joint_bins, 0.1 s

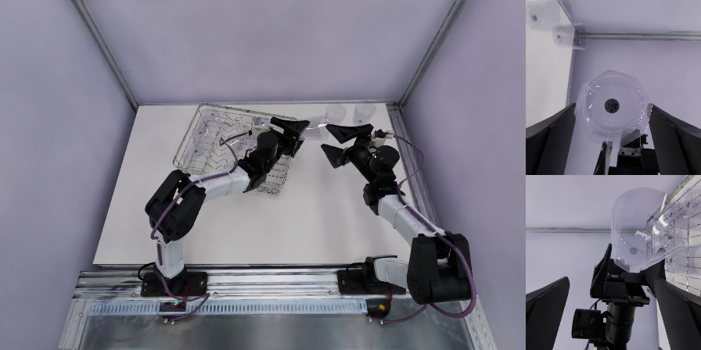R joints 4 70 33 36 -24 90, 369 -174 264, 88 47 -1, -1 0 -100, 89. L joints -44 110 71 32 -13 -88, 421 -103 229, 85 -51 -11, 6 -11 99, 71. Camera -163 16 948, 51 1 -86, -1 -100 -2

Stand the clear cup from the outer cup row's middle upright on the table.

128 128 128 128 128 128 255 128 128 128 128 127 128 149
